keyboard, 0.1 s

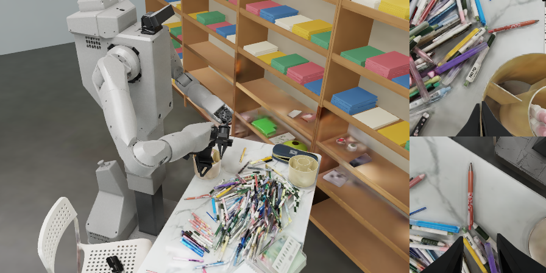R -17 1213 1474, -18 97 -17, -21 13 97, 34. L 81 1231 1618, -12 70 -70, -99 -5 12, 2. Camera 1341, 0 56 83, 100 0 0

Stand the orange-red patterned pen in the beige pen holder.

R> d5 f16 s5 L> x2
